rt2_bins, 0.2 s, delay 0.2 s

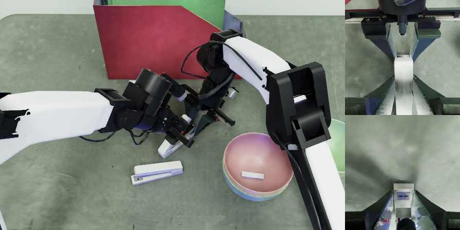R 378 -47 15, -36 38 -85, -74 -68 1, 22. L 346 -12 71, 42 -47 -77, -74 -67 1, 20. Camera -111 -6 691, 62 1 -78, 2 -100 0

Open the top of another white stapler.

0 128 128 128 128 128 128 255 119 139 130 109 110 129 211
